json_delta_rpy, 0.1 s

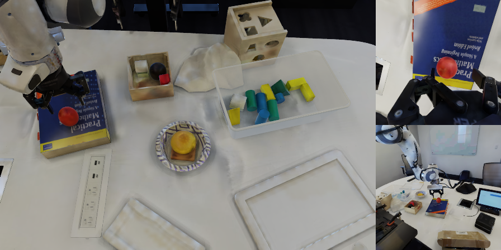R 605 -182 115, 4 -6 -100, -40 91 -7, 74. Camera 986 145 749, -46 -1 -89, -1 100 -1

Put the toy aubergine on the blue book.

{"arm": {"position": {"x": -11.4, "y": 18.7, "z": 2.3}, "rotation": {"roll": 0.8, "pitch": 0.2, "yaw": 4.6}, "grip": 0.85}}
